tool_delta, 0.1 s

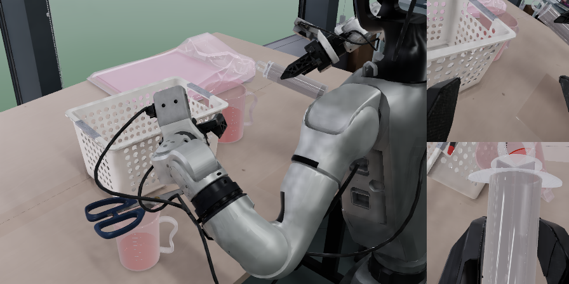R 157 449 1003, -82 57 -4, 29 48 83, 38. L -23 424 744, 17 23 96, 92 -38 -7, 73. Camera 602, 0 52 85, 100 0 0

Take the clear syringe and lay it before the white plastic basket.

R524469509523508506462 L507521506492512488499
